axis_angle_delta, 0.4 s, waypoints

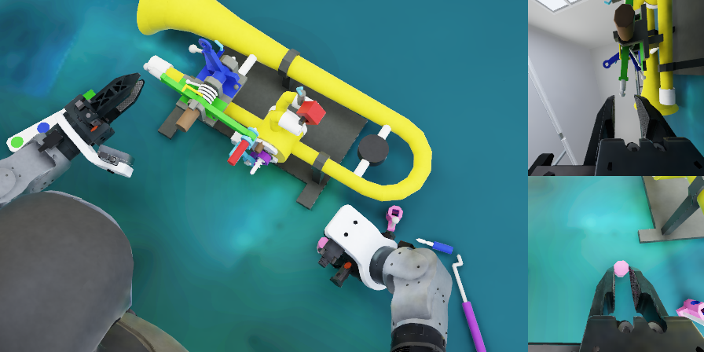R 270 -158 27, 17 69 -70, 97 -24 -1, 17. L 340 153 146, 89 -44 15, 21 8 -98, 27. Camera 6 -175 949, 33 14 -93, 40 -92 0

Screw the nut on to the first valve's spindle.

right position: 0.2 0.0 4.6; rotation: -0.33 0.94 -0.03 0.2; gripper: 0.0
left position: 0.0 0.0 0.0; rotation: -0.95 -0.25 -0.18 0.1; gripper: 2.6
